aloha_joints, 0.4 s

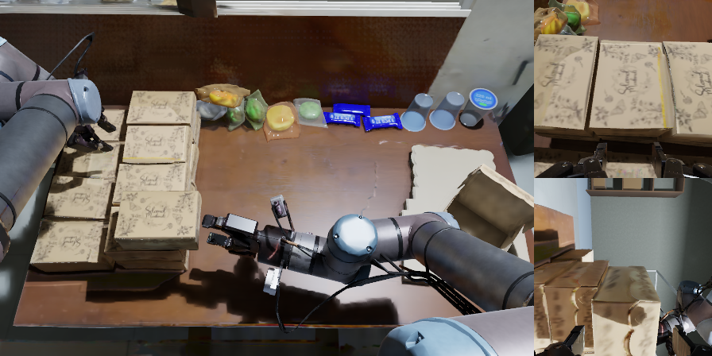R joints 98 -80 133 -55 21 -88, 354 127 180, 24 97 1, 0 -1 100, 87. L joints 94 -72 98 -115 -115 -88, 579 368 164, 2 -42 -91, -100 -5 0, 49. Camera 43 11 947, 49 -1 -87, 0 -100 1
[1.643, -1.258, 1.705, -2.003, -2.014, -1.536, 0.56, 1.706, -1.396, 2.325, -0.956, 0.373, -1.529, 1.00]

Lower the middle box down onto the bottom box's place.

[1.647, -1.252, 1.711, -2.012, -2.014, -1.533, 0.57, 1.693, -1.403, 2.333, -0.958, 0.361, -1.528, 1.00]
